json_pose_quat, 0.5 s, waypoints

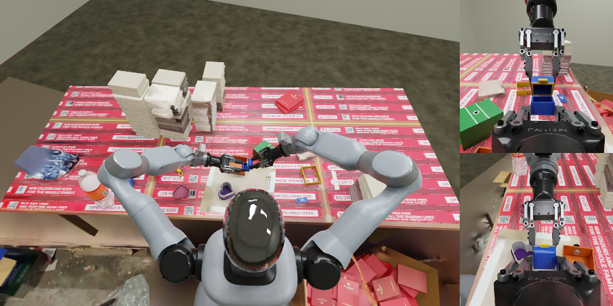R 469 -27 188, 1 74 -67, 100 0 0, 35. L 469 2 160, -1 -95 -31, -100 1 0, 36. Camera -154 36 1192, 56 3 -83, 3 -100 -2
{"right": {"position": [0.469, -0.027, 0.188], "rotation": [0.284, -0.648, -0.646, -0.288], "gripper": 0.035}, "left": {"position": [0.469, 0.002, 0.160], "rotation": [0.419, 0.569, -0.573, 0.414], "gripper": 0.036}}

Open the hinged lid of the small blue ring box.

{"right": {"position": [0.468, -0.033, 0.187], "rotation": [0.395, -0.588, -0.581, -0.401], "gripper": 0.000}, "left": {"position": [0.469, 0.004, 0.159], "rotation": [0.466, 0.534, -0.537, 0.457], "gripper": 0.000}}
